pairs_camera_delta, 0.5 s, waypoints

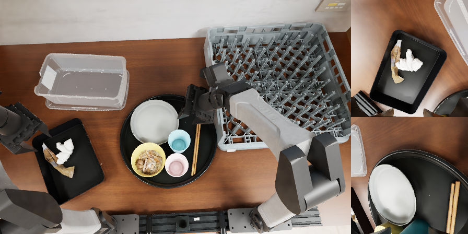R 41 10 740, -51 14 85, 84 29 46, 61. L -379 71 605, -10 30 95, 60 -74 30, 48. Camera 794, 0 -36 -93

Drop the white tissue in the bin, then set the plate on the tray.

R: position x=+5 y=-1 z=-21 rotation rx=-0.8 ry=+0.5 rz=-0.6 grip=-2 | L: position x=+0 y=+0 z=+0 grip=+1
